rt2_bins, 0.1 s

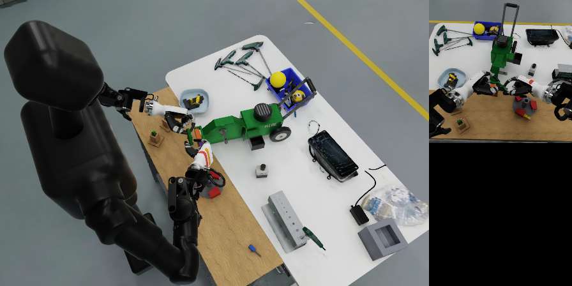R 323 25 196, -4 99 -10, 94 1 -35, 29, tips -41 126 185, -44 176 203, -47 126 145, -65 132 133, -87 137 128. L 329 43 229, 15 -98 -11, 98 16 -13, 11, tips 36 113 196, 39 161 207, 41 119 149, 61 124 139, 84 127 136. Camera 92 -569 1270, 24 44 -86, 87 -49 0

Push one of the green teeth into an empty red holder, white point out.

0 128 128 128 128 128 128 193 128 128 128 128 128 128 128 128 128 128 128 128 128 128 128 128 128 128 128 128 128 255 128 128 128 128 128 128 128 128 128 128 128 128 128 128 128
